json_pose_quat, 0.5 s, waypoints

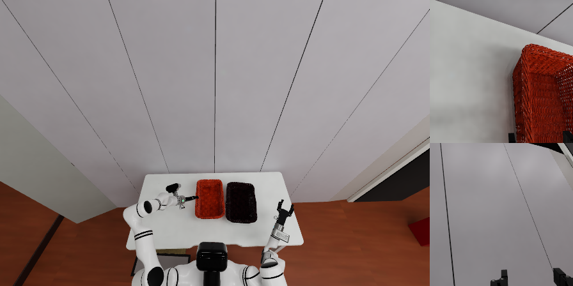R 401 -484 230, 79 -44 42, -38 -90 -22, 62. L 485 138 126, 43 -43 -80, 3 -87 48, 62. Camera -58 -9 1330, 67 -1 -74, 0 -100 1
{"right": {"position": [0.401, -0.484, 0.230], "rotation": [0.109, 0.501, -0.195, 0.836], "gripper": 0.062}, "left": {"position": [0.485, 0.138, 0.126], "rotation": [0.240, 0.945, 0.069, 0.210], "gripper": 0.062}}

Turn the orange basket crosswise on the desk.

{"left": {"position": [0.509, 0.112, 0.072], "rotation": [0.237, 0.947, 0.067, 0.208], "gripper": 0.045}}
